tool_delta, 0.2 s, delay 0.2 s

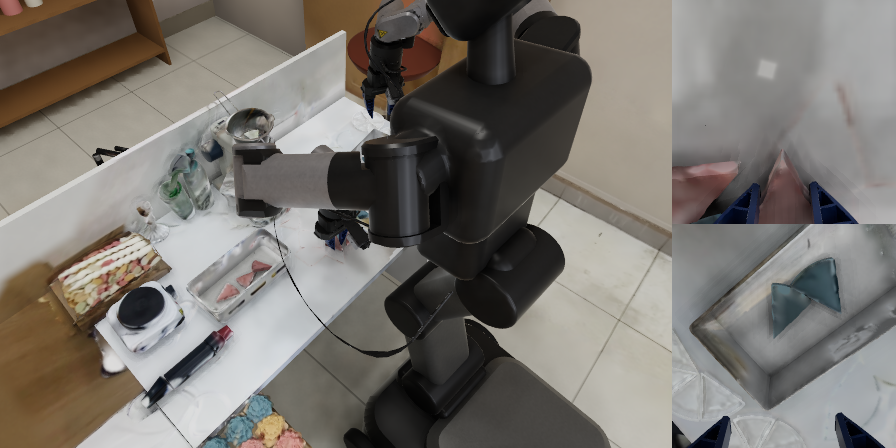R 132 847 1128, 0 100 -1, -95 0 -32, 50. L 0 995 747, 1 100 0, -74 1 -67, 23. Camera 1011, 0 77 63, 100 0 0

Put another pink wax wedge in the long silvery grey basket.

R500500500500500500499 L489493440500500500496
